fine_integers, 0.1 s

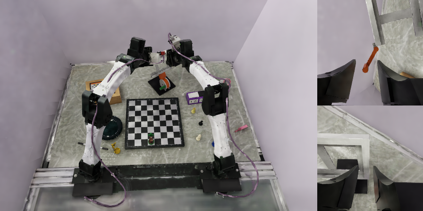R 628 -92 157, 72 48 -50, 54 -84 -3, 32. L 577 74 244, 76 -31 -57, -62 -8 -78, 46. Camera -173 22 953, 52 -4 -86, -4 -100 2
62835,-9160,15680,-23885,-6770,-13722,3188,57732,7398,24381,-16849,18222,-11826,4621

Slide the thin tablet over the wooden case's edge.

61632,-10366,16526,-23996,-6682,-13638,3196,55878,7717,26155,-16845,18201,-11847,4618
